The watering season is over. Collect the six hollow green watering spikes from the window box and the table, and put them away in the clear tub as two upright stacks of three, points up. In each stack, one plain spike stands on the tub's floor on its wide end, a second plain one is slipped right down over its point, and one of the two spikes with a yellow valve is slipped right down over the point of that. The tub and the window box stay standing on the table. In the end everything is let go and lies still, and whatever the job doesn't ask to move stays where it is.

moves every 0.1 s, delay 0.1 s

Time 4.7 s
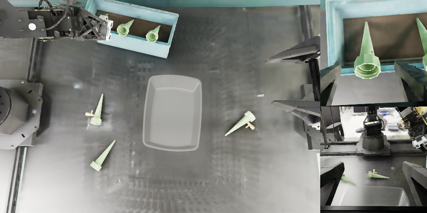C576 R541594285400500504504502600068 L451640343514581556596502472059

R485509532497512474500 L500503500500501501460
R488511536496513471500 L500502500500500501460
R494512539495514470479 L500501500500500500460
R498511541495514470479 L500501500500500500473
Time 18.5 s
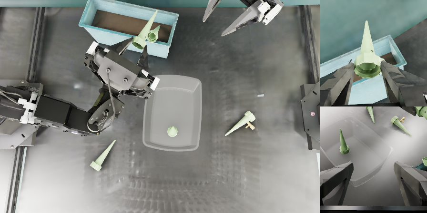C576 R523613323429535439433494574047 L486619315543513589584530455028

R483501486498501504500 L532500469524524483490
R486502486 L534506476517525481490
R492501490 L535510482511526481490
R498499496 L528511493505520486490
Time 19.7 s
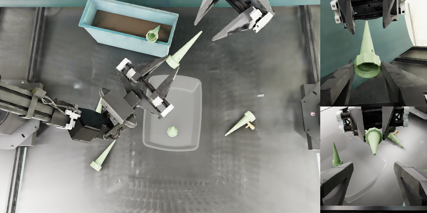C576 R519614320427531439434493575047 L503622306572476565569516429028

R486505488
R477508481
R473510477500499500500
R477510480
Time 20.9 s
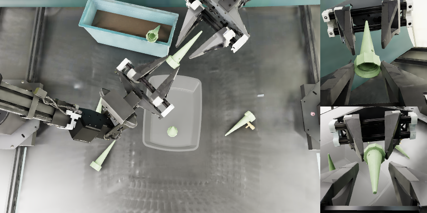C576 R508618311428531438434493574024 L503622306572476565569516429028

R500499500500500500486
R500499500500500500488
R500499500500500500488
R500499500500500500488
L500501500500500501517
L500500500500500500517
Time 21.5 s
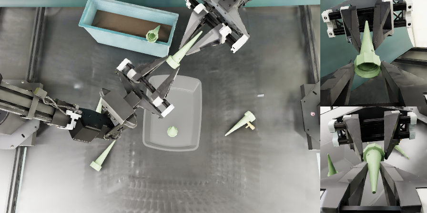C576 R508618311427531439434493575012 L503622306572476565569516429028

L500500500500500500515
hold
hold
hold
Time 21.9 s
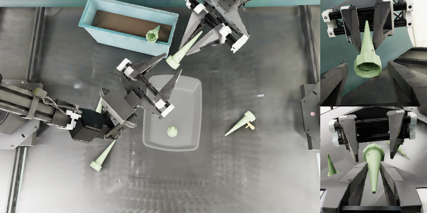C576 R508618311427531439434493575012 L503622306572476565569516429043

hold
R505496505 L494503496
R510492509 L488505491
R508498505504498493490 L473513477499502502500
R505503500507496486490 L461519465499504504500
R499511491513494479490 L452523457499509507500
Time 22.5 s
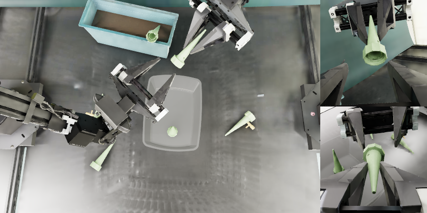C576 R510619312431536437432498573012 L498625303572477565569516429043

R494516484517492474490 L446522456499512508500
R490520479521493472490 L445519460499514509500
R489523480524495472490 L446518463500515510500
R488528482527498473490 L458514474501512508500
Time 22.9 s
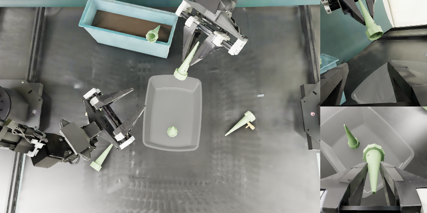C576 R509626305456570444428511569012 L479634285584487552554523419043

R487530483529499475490 L469510483501509506500
R485531484530500479490 L482504494500505503500
R484531485531501483490 L490501500
R486531491525500490490 L494500502
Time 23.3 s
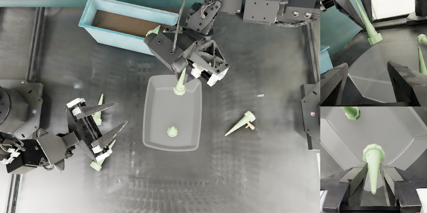C576 R506636298479592467432511573012 L472637280589490545546525415043

R488532495519499495490 L495499501
R491529500511499499490 L496500501
R494528503506500501490 L496500502
R498519503 L496500501
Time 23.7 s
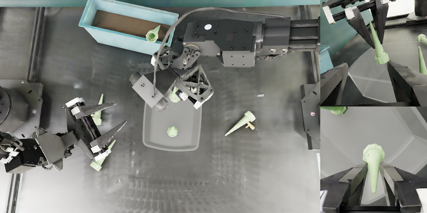C576 R503647295487598486433501574012 L472637281589490545546525415043

R499510502 L498500500
R500504501
R500503501
R500504501
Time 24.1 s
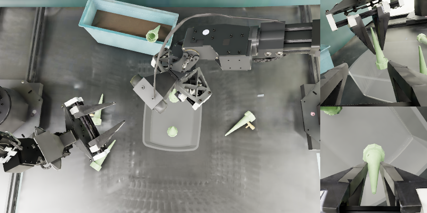C576 R503650296486598487433500574012 L471637281589491544545525414043

R500503501
R500503500
hold
hold
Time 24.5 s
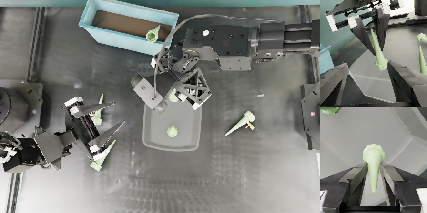C576 R503650296486598488433500574012 L471637281589491544545525414043

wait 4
R500507501
R499514501499500500490
R499521500
R500523501
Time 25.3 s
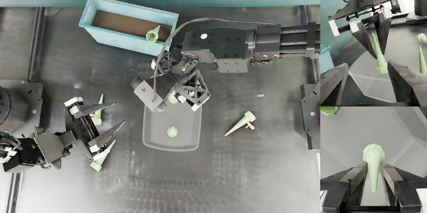C576 R502654296486598488433500574012 L471637281589491544545525414043

R500520501
R500516502
R500508501
R500503501
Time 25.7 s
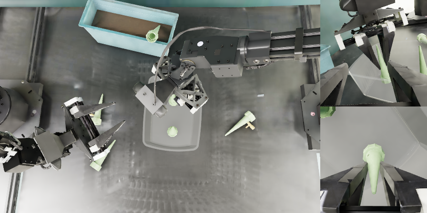C576 R502660296486598487433500574012 L471637281589491544545525414043

hold
hold
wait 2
R500499501500500501526
R500500501500500500526
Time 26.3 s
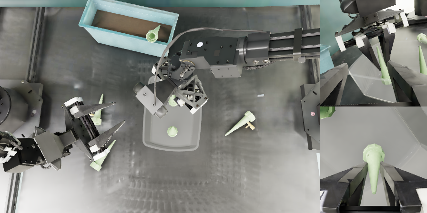C576 R502661296486598487433500574014 L471637281589491544545525414043

R500500501500500500520
hold
hold
hold
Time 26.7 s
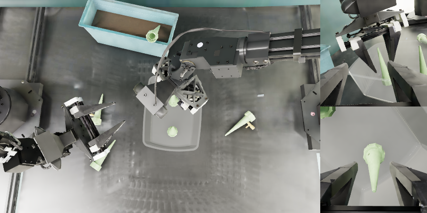C576 R503661296486598487432500574036 L471637281589491544545525414043

hold
R501491502
R501482503
R502465505500502501500
R500450508500504502500
R496446513500515502500
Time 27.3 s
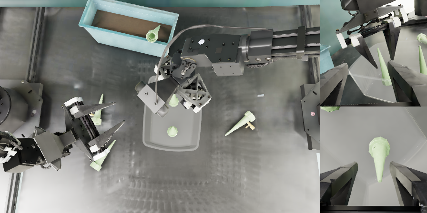C576 R505657296490598486433504574036 L471637281589491544545525414043

R494453516500524500500
R493461518500530499520
R492466518500533498520
R491468517500534499512
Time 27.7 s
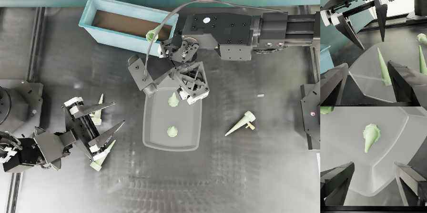C576 R504646300490599488458507590050 L471637281589491544545525414043

R491470518500534499500
R490474518500534499500
R490476518500534499500
R490480518500535499500
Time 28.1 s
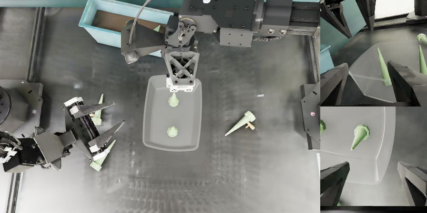C576 R502637305490599491500509600056 L471637281589491544545525414043

R490482518500535499500
R491483518500535499500
R491483519501534500500
R491483520501535500500
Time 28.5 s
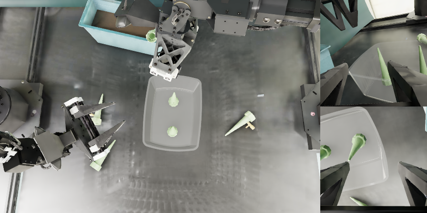C576 R500633310490599494543510590056 L471637281589491544545525414043

R490482519501535501500
R490483519501535501500
R491483519501534502500
R492483519501534502500
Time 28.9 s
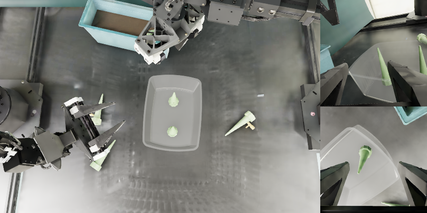C576 R498629315490599497578510562056 L471637281589491544545525414043

R492483520501535503500
R492483520501535503500
R491484519501535503500
R492485519501535504500
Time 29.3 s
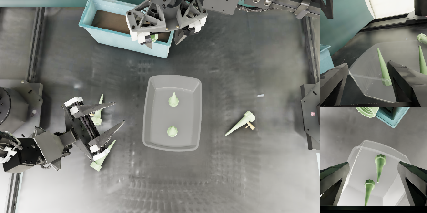C576 R496625321489599501597511523056 L471637281589491544545525414043

R492485520501535504500
R492487520501534505500
R492490519501533505500
R493498517502525504500
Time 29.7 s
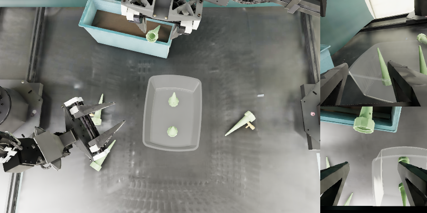C576 R493622326487599505597513480056 L471637281589491544545525414043

R493506514502517503500
R493513511502509503500
R494516508502504502500
R498512506
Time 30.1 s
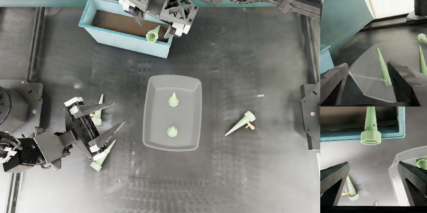C576 R491626329486599508591516462056 L471637281589491544545525414043

R500505505
R501500504
R501499504
R501499504
R501499504
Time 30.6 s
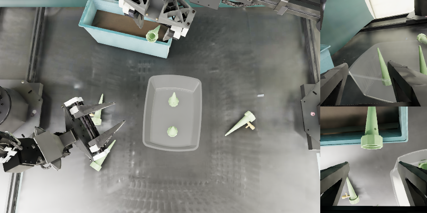C576 R490628329486599508591516462056 L471637281589491544545525414043

R501499503
R500499502
R501499502
R500499500
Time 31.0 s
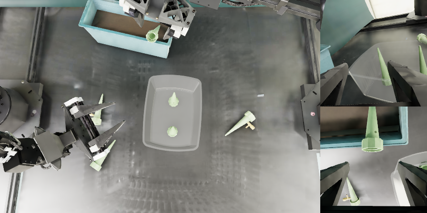C576 R491628330486599509591517461056 L471637281589491544545525414043

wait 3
R499505501 L500499504504495503500
R498514503 L500497508507491507500
R495523503 L501496510508488510500
R495532504 L502494509507487512500
R496529504 L502494512507484517500
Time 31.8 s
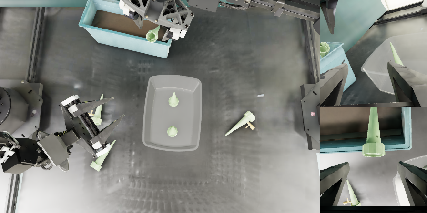C576 R489634331485598509591517461056 L470636285583495555552540425043

R497524503 L501494515507481522500
R498514501 L499496518504481525505
R499507501 L498496519501482526505
R500503501 L496496520498483526500
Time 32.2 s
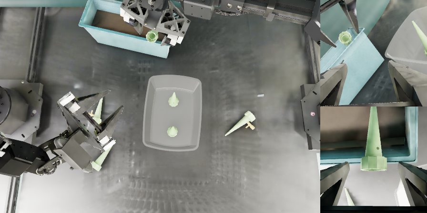C576 R489639332485598509591517461056 L469635290571510570551561440046

R500503501 L496497519495485527500
R500502500 L496497516492488527500
R500502500 L496495516489490526500
R500502500500500500460 L497493514486493524500
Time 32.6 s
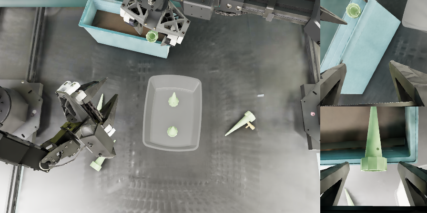C576 R489640332485598509591517461056 L466634297550534580534577446048

R500502500500500500460 L498492513484494522500
R500502500500500500460 L499490513482497520500
R500501500500500500472 L499489513481499519500
R500501499500500500472 L499488512479501516500
